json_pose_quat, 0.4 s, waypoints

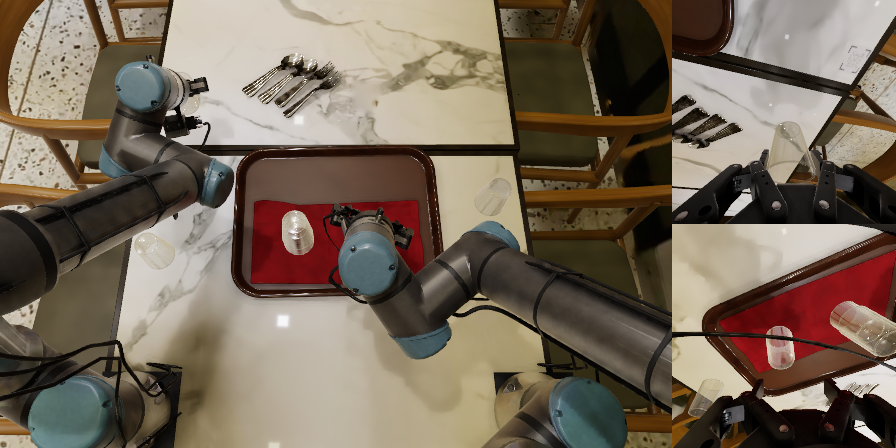R 350 -75 136, 54 -9 -84, 31 95 10, 88. L 644 328 123, 56 13 -82, -23 97 0, 64. Camera 25 -6 978, 35 0 -94, 0 -100 0
{"right": {"position": [0.350, -0.075, 0.136], "rotation": [0.287, 0.163, 0.944, 0.001], "gripper": 0.088}, "left": {"position": [0.644, 0.328, 0.123], "rotation": [0.301, -0.109, 0.947, 0.034], "gripper": 0.064}}

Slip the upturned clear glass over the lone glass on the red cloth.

{"right": {"position": [0.417, 0.020, 0.191], "rotation": [0.203, 0.364, 0.873, 0.254]}, "left": {"position": [0.644, 0.329, 0.123], "gripper": 0.024}}
